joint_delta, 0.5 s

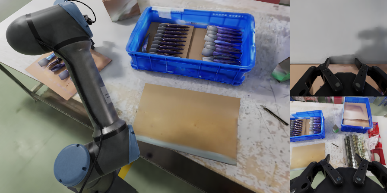R joints -72 -53 -113 -77 81 15, 370 -369 427, 48 -1 -88, -1 -100 1, 88. L joints -43 -141 -68 -57 83 59, 653 775 1, 13 -3 -99, -22 -97 0, 88. Camera -5 1 766, 47 30 -83, 40 -91 -10

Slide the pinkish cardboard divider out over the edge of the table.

L507511481509499507499
